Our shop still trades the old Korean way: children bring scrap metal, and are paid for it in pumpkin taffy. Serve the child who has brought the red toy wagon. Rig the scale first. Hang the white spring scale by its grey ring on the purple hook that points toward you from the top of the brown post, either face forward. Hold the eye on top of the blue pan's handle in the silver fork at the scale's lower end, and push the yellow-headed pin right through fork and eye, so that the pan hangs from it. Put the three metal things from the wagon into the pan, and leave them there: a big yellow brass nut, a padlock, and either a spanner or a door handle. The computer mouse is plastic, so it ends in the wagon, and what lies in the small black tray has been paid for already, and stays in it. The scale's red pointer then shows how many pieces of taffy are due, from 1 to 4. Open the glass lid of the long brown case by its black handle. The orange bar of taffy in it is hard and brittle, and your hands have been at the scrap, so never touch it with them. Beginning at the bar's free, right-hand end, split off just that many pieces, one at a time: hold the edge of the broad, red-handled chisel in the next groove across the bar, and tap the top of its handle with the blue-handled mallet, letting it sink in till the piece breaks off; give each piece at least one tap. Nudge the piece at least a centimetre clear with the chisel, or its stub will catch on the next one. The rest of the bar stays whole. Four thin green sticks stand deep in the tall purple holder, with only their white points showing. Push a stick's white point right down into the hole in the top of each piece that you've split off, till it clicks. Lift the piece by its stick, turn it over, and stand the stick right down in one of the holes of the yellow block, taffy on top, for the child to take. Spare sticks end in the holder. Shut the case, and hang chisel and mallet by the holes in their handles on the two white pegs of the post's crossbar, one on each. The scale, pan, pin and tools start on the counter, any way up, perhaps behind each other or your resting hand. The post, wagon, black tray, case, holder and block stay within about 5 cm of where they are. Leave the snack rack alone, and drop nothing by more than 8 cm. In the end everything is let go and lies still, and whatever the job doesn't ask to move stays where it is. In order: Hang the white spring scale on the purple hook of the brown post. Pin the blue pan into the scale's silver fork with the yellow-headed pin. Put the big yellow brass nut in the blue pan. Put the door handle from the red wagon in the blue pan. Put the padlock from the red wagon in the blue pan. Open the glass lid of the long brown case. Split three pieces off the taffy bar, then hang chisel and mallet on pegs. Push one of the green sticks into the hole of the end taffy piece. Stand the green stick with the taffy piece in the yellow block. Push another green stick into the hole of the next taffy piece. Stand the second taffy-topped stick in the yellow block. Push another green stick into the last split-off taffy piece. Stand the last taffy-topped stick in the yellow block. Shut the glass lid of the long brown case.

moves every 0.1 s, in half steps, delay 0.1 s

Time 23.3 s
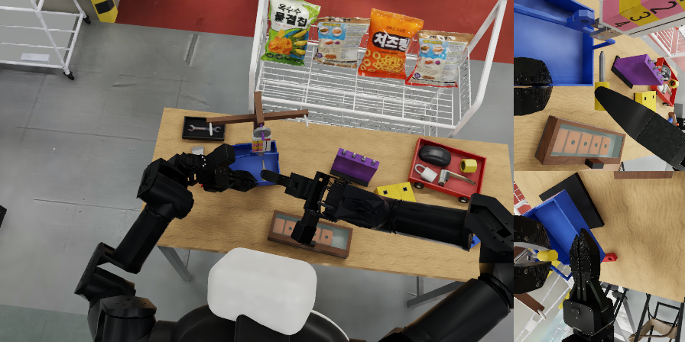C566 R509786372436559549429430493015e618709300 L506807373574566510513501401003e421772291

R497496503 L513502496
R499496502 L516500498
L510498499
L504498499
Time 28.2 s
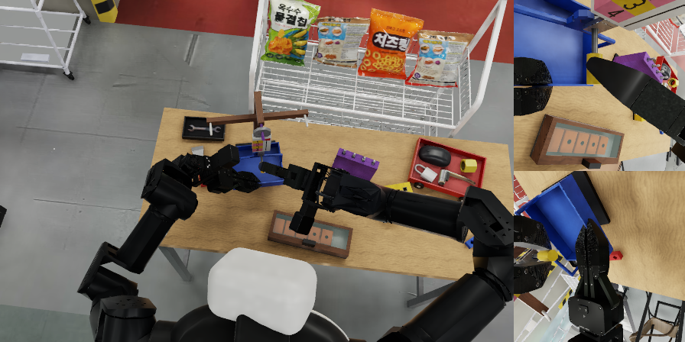C566 R508786375436560548430429493015e616708302 L508807372574566510513500401003e423773291

R503500481
R504496491
R504498499
R503496503
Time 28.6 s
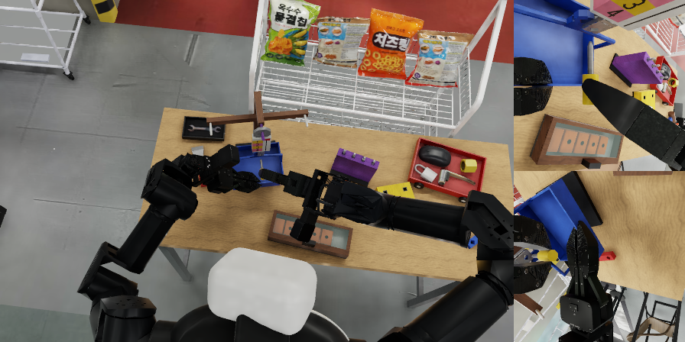C566 R508786372435560548430429493015e617708301 L508807372574566510513500401003e423773291

R501496504
R501496504
R503496503
R501496504
R501498504
R502496508504500501490 L504498501
R503494510 L511498501
R502496508 L515496502
R502498506 L513496503
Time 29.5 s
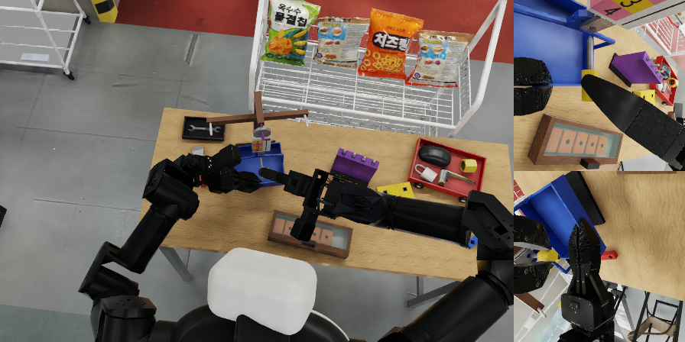C566 R508785373435559549430429492015e617708301 L510807372574566510513500401003e423773291

L507498502
hold
hold
hold
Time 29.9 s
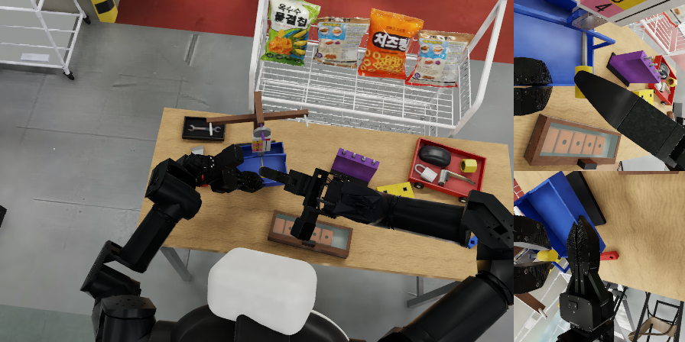C566 R508785374435559549430429492015e617708301 L511807372574566510513500401003e424773292

R500498506
R499498513
R498498515
R499498517
R497498513
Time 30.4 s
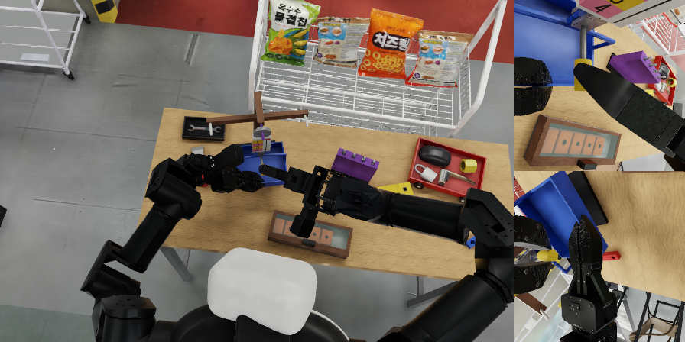C566 R508786376435559549430429492015e616708302 L511807372574566510513500401003e424773292

R499498513
R500498515
R500498515
R500498515
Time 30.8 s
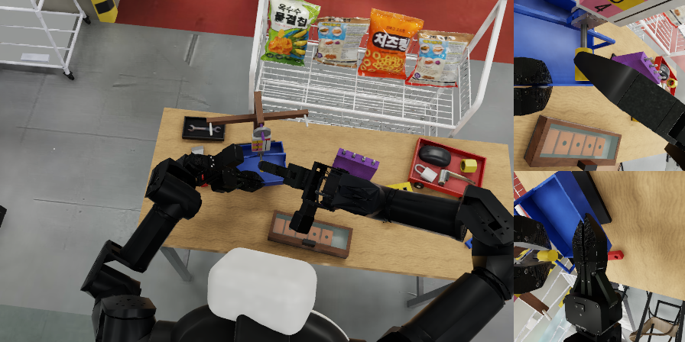C566 R507786379435559549430429492015e614708304 L511807372574566510513501401003e424773292

R498498515
R500498515
R500498515
R498498515
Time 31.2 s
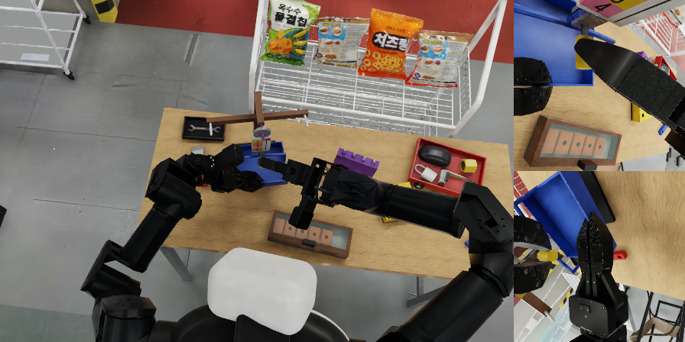C566 R507785381435559549430429492015e613708305 L511807372574566510513501401003e424773292

R499498511
R499498504
hold
hold
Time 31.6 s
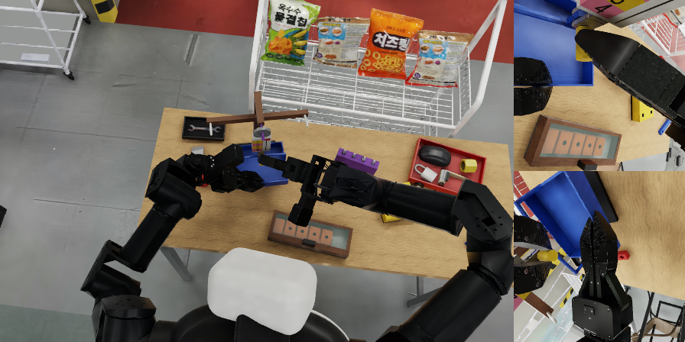C566 R507785383435559549430429492015e613708305 L511807372574566510513501401003e424773292

hold
R501498502500500500521
R501500502500500500521 L500502500
R518484489500500500518 L500502500500500500523
R532470474500500500509 L498502501500500500523
R541462470 L479486498500500500519
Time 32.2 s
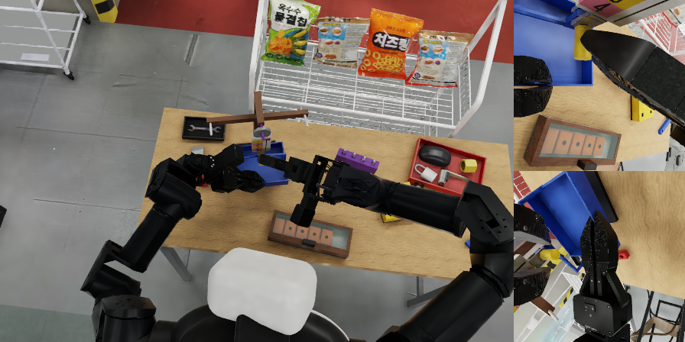C566 R510782381435558549430429492033e615706302 L511807372574566510512501401017e423772292

R538464466 L459470495498500501509
R547480481497506505500 L448458498
R552498492493512510500 L448456500
R583518500485526521505 L454478492507508504500
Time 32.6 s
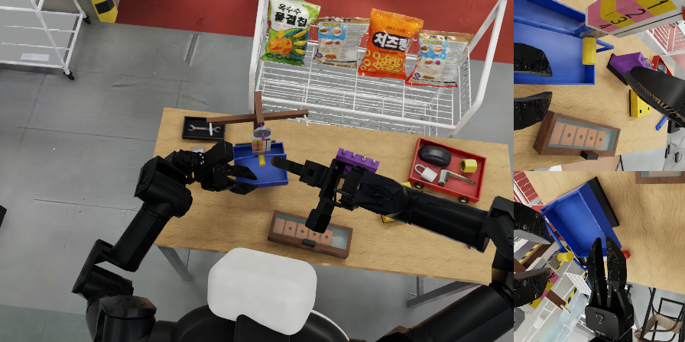C566 R520778377435557551433426497034e624706292 L502799371575566509512500401025e418770291

R609528503481536528505 L459502487513516509500
R628538504478542531507 L450516477522534519508
R630534505478546533505 L438520472531550529508
R635536506476548534506 L432520488533552537512
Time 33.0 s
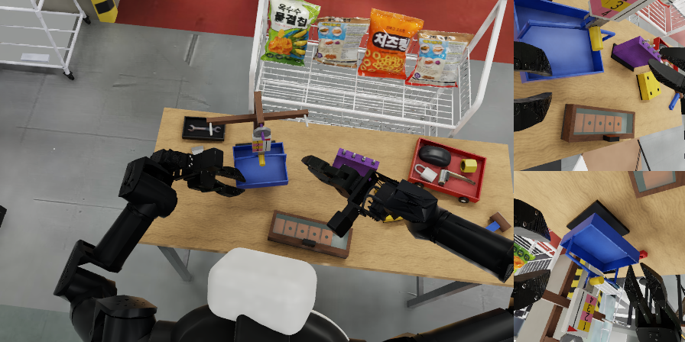C566 R544782378439550561456414526040e632710278 L493800366568574502485517403030e410765291

R635536506477550536505 L435514499534552538508
R636536506478552533507 L440510515532552541510
R636538504478552533505 L439514527531552543507
R635536506478554533507 L441518543529554544509
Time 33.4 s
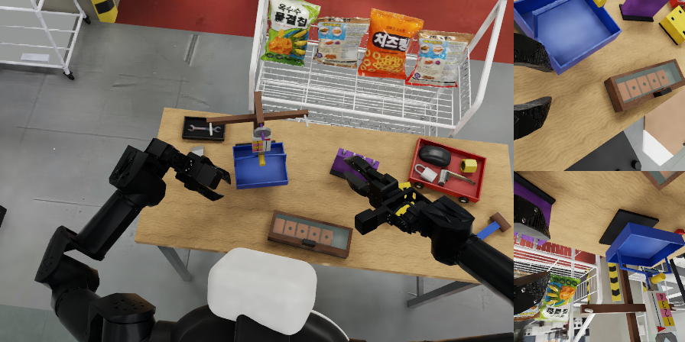C566 R572788380452546574494414550046e636713265 L481802367544590499442528424041e405756298

R634538504478554533505 L438526554527552546507
R635536506481556534507 L440536569525550545505e526452565
R637538508480556533505 L440546577523550545500e535452567
R636538506482556532507 L444548576519542538500
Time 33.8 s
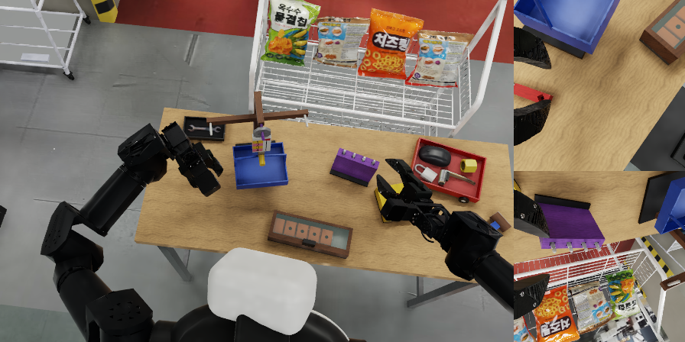C566 R599795382472548583539427556053e637715259 L468810380512599507410514458047e410748310

R637538508482558532505 L454548567513534532500
R636542506482558534505 L464536549508520523500
R634538511486558533500 L476524534506512515500
R632540511486558533500 L486512518504506507500
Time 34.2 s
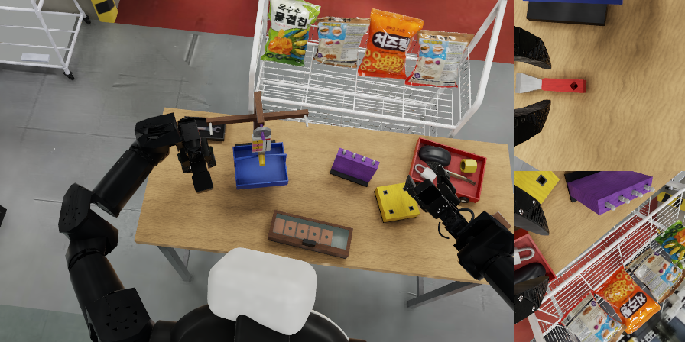C566 R627802385495554584577449537058e637715261 L462818390498599513403501477047e416743317

R632540511486558533500 L493504506
R632538511488556532500 L497500503
R628536514492554531500
R607530512495544526500
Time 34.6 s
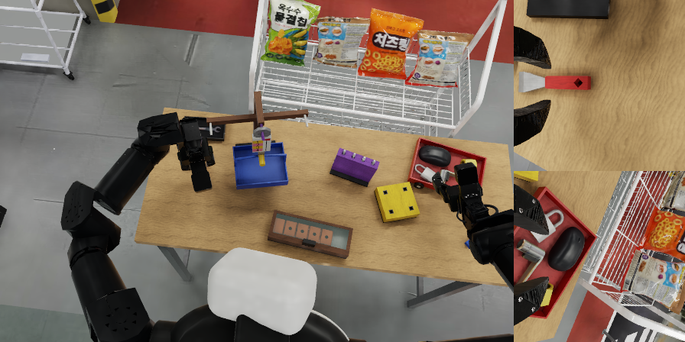C566 R653810387514562577597475503058e635716268 L461818391497599514403500477047e418743318

R590524510496536522500
R566520507496526516500
R547516504496516509500
R522510498497508505500
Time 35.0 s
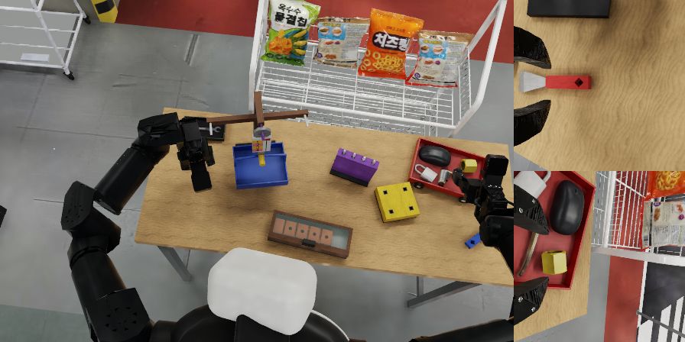C566 R667814390520566572598487484058e633718275 L461819391497599514403500477047e418743318

R510504497
R501502498
R501502498
R499502498
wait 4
R503516510500502500500
R506528521501504502500
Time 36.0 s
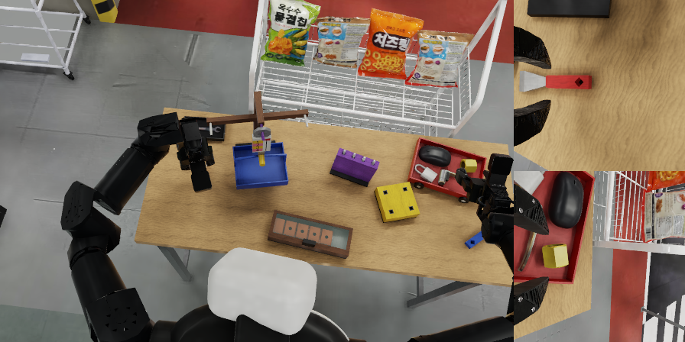C566 R668815390522566572598488482058e631720278 L461819391497599514403500477047e417743318

R507532525
R515528523
R514524519
R511520518499502498500
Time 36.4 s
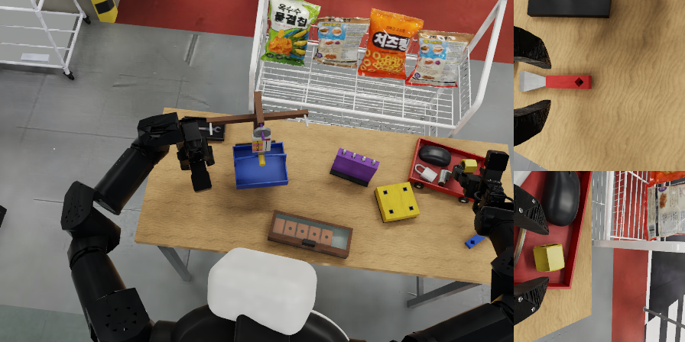C566 R669821395521567571598489481058e627725285 L461819391497599514403500477047e417743318

R510516514
R508512512
R507506504502502499460
R504502501502500499460
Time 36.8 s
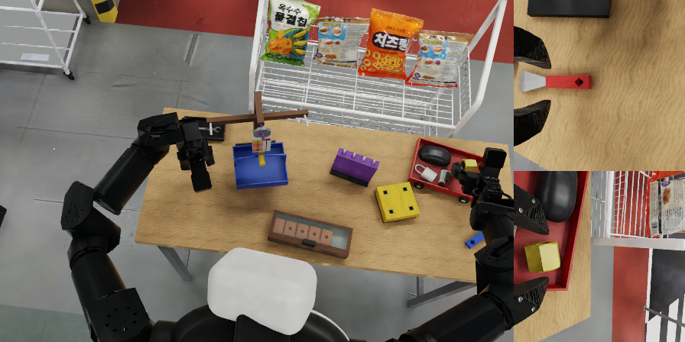C566 R670823398522566571597488480052e624728289 L461819391497599514403500477047e417743318

R501502498500500500460
R499502498499500498466
R499502498499500498466
R499502498500500500466
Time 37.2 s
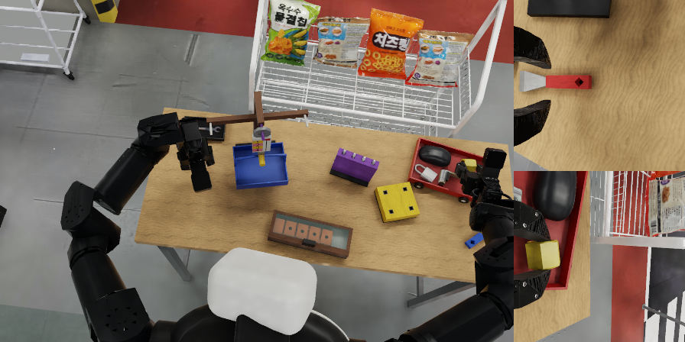C566 R671823398523566572597488480036e624728289 L461819391497599514403500477047e417743318

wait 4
R500478500
R500454500
R495440505
R486444508
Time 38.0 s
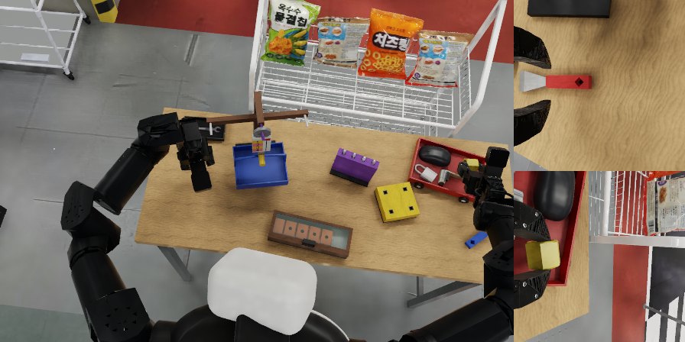C566 R671817397523566571597488480036e627724286 L461819391497599514403500477047e417743318

R454450507503496503490
R429450507503494503490
R395444504504490505490
R372434504506488507490
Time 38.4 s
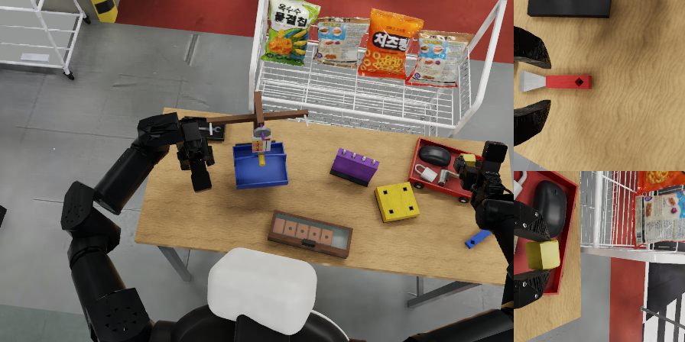C566 R658808396520567572598490483036e631717279 L461819391497599514403500477047e417743318

R363434501508490506490
R360440497508490506490
R357450492506488507490
R358454490506488507490
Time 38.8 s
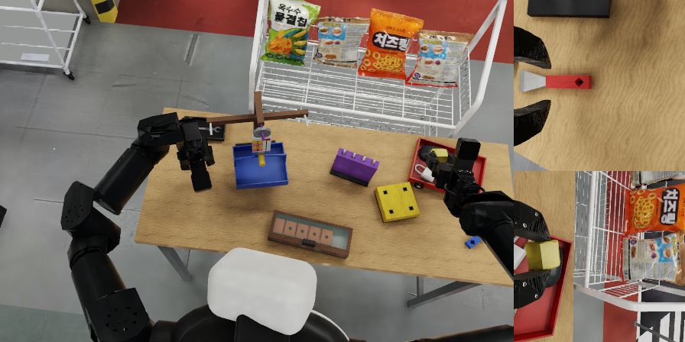C566 R632798394513564575599494488036e635713271 L461819391497599514403500477047e417743318

R357458486506490507490
R361462485508490506490
R358468483507490504490
R360474481505490505490
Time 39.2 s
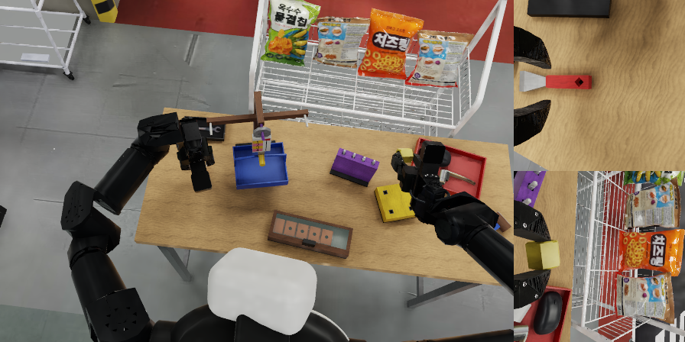C566 R604791390507562578600497494036e635712271 L461819391497599514403500477047e417743318

R355484478504490505490
R358490475505490505490
R356496474505490505490
R360500473503492503490
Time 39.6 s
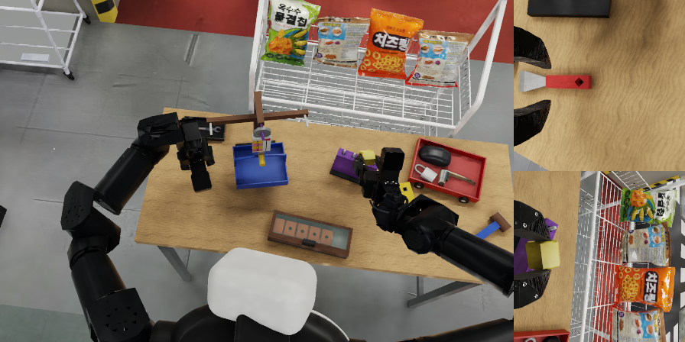C566 R575789386500559581600501499036e631713279 L461819391497599514403500477047e417743318

R356502474503490503490
R358504475505490503490
R361508478505492503490
R360512481505492503490
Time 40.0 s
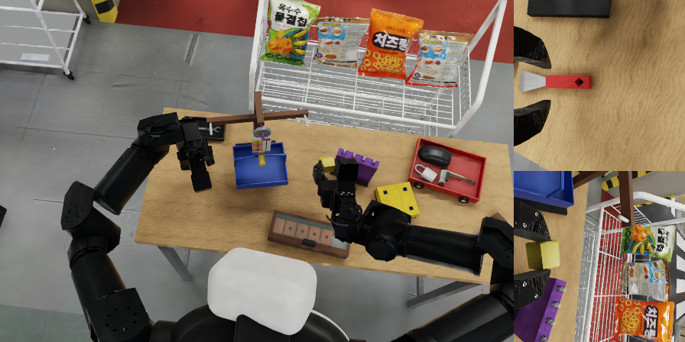C566 R547790381495557582600502505036e621718295 L461819391497599514403500477047e417743318

R363514484505492503490
R368516489504494501490
R388514494
R406512499504496501490
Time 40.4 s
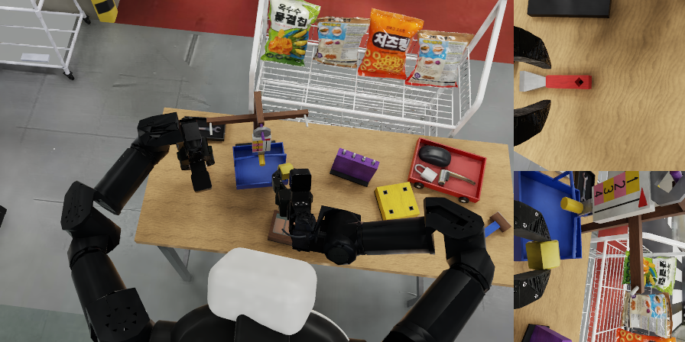C566 R520794377491555583600502509036e606725309 L461819391497599514403500477047e417743318

R437508503
R457506504
R481500505
R495496504
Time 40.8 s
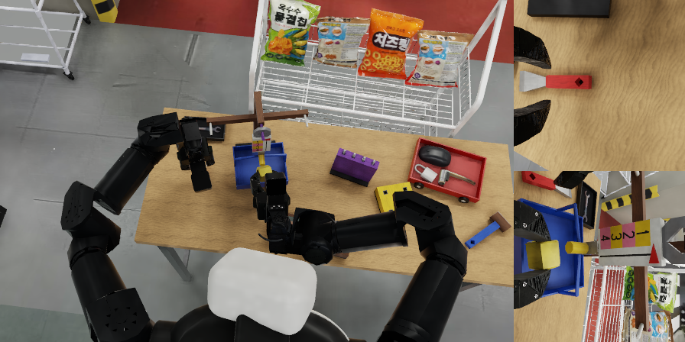C566 R510796377490554584599502511036e596729314 L461819391497599514403500477047e417743318

R501496504e497490505
R499496504
R499494504
R499494504
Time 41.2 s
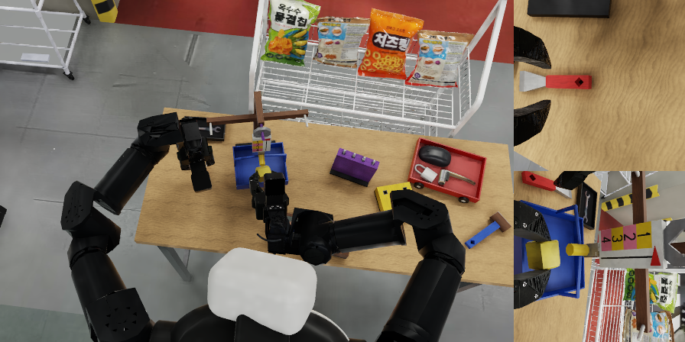C566 R510796377490554584599502510036e595729314 L461819391497599514403500477047e417743318

R499494504
R499494504
R499494504
R499494504
R499496502
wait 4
R499510517
R496520532
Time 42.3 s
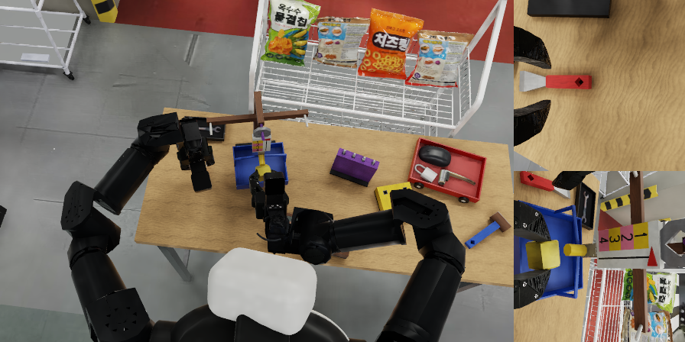C566 R509796380490553584599502510036e594729315 L461819391497599514403500477047e417743318

R499530542502500499490
R497536542
R501536539
R500534537
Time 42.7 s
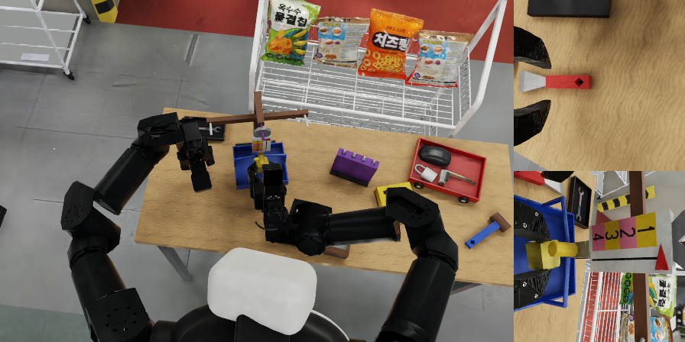C566 R509801388489552585599502511036e592731315 L461819391497599514403500477047e417743318

R500526529
R500520523
R499518519
R499518517
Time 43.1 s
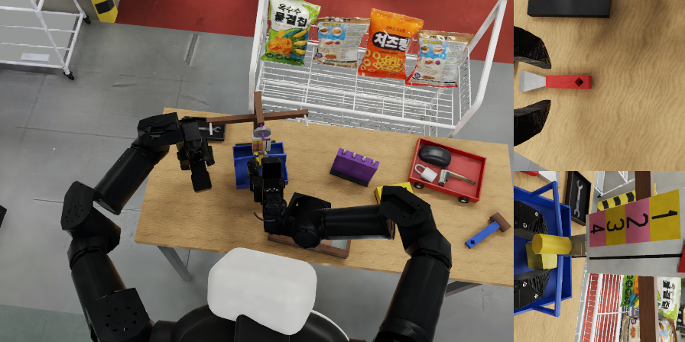C566 R508805394490552585599502511036e589732316 L461819391497599514403500477047e417743318

R500516515
R501520512
R502514506
R501510498
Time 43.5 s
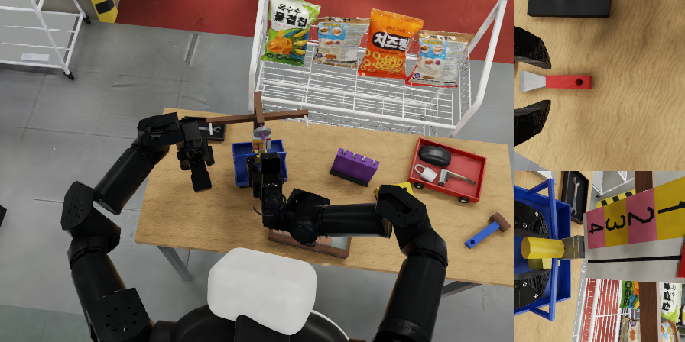C566 R508806397490552585599502511036e587733316 L461819391497599514403500477047e417743318

R501510496
R501510496
R503508495
R503508495
R501508496
R501508496
R501508496
R503508495
R503508495
R501506496
R501506496
R501508496
R501506496
R501506496
R501506498
R501506498
R501506498
R501506498
R501506496
R501504498
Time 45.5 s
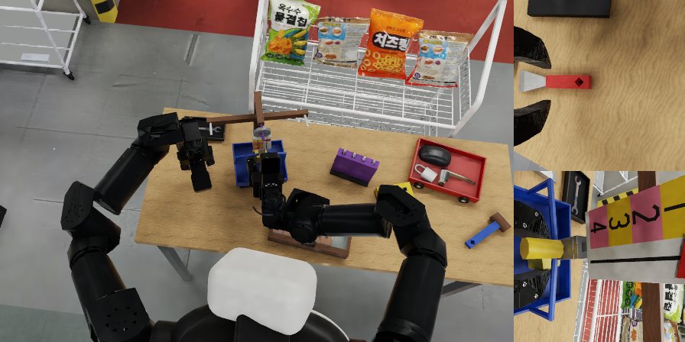C566 R508807397490552585599502511036e587733316 L461819391497599514403500477047e417743318

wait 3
R501502498500500500514
R501502498500500500508
R499502498500500500506
hold
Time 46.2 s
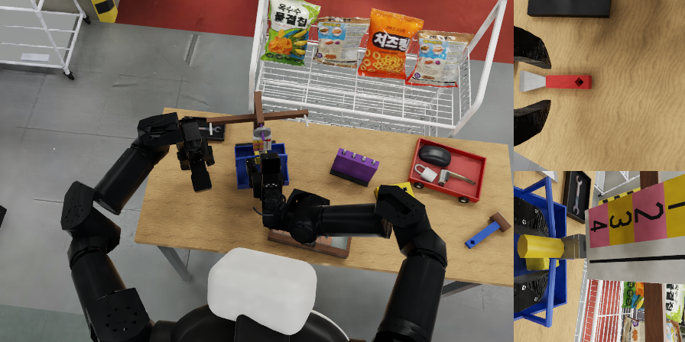C566 R508807396490552585599502511042e587734316 L461819391497599514403500477047e417743318

hold
hold
hold
R503488481
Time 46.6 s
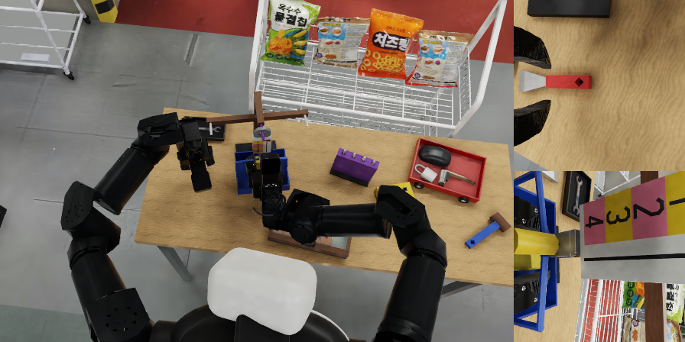C566 R508807396490552585599502511042e588733316 L461819391497599514403500477047e417743318

R506476463
R504466447
R504458441
R506464446
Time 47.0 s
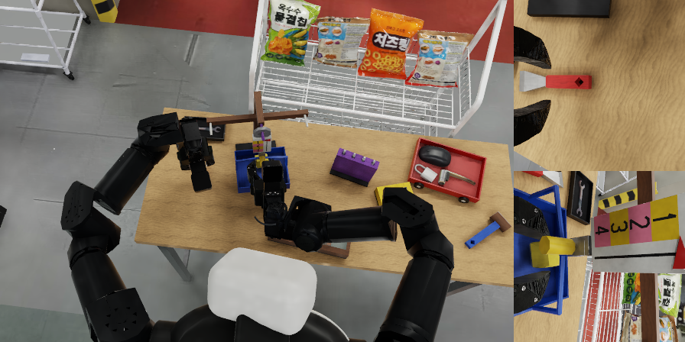C566 R510802386491552585599502510042e592731315 L461819391497599514403500477047e417743318

R509470456
R539484468494504500500
R568492475487506499500
R606496479483510499500
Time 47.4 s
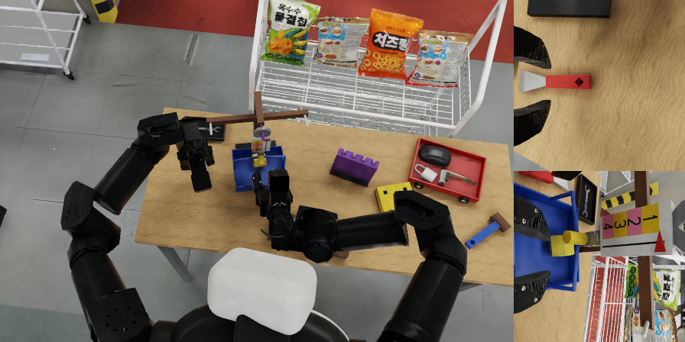C566 R518799379493557582600502507042e601727311 L461819391497599514403500477047e417743318

R624496476479512500500
R635498479479514500500
R634498483481512499500
R638502489483512499500
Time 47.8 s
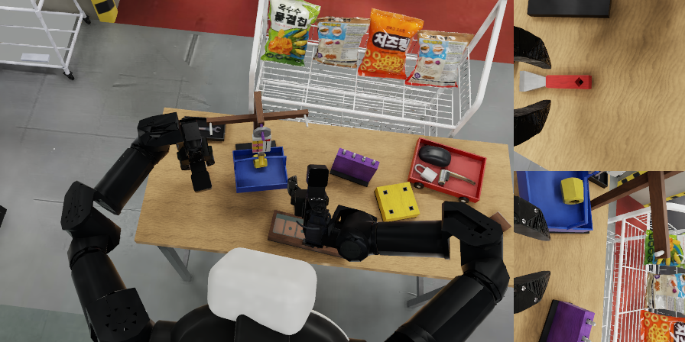C566 R545800374500569572600502498042e618719298 L461819391497599514403500477047e417743318

R637504493485514500500
R638508497485514500500
R641510500487514499500
R643510508489514499495
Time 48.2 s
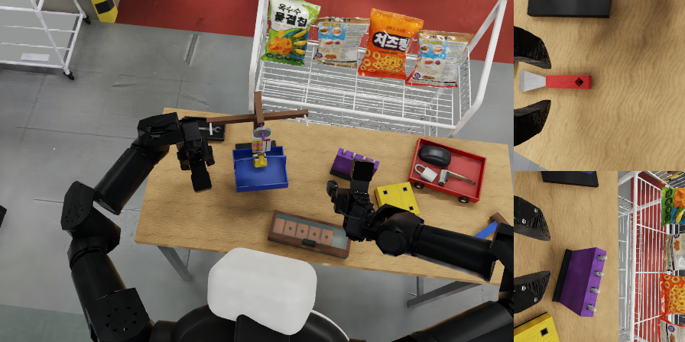C566 R574802373506577564599502489042e629713283 L461819391497599514403500477047e417743318

R643514508487514499495
R644516512489516499495
R645516514492516500500
R642522512492514500500
